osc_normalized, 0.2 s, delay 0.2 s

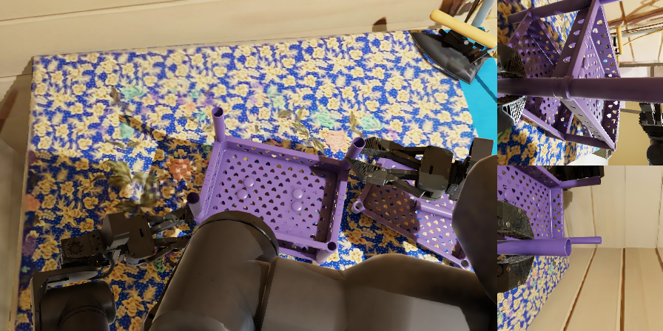R 330 82 241, 7 98 -17, 100 -7 0, 18. L 170 323 108, 52 -78 -34, -83 -56 0, 18. Camera -23 197 1030, 34 7 -94, 24 -97 1

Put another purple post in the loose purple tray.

[-0.008, 0.007, 0.063, 0.000, 0.000, 0.000, 1.00, 0.000, 0.000, 0.000, 0.000, 0.000, 0.000, 1.00]
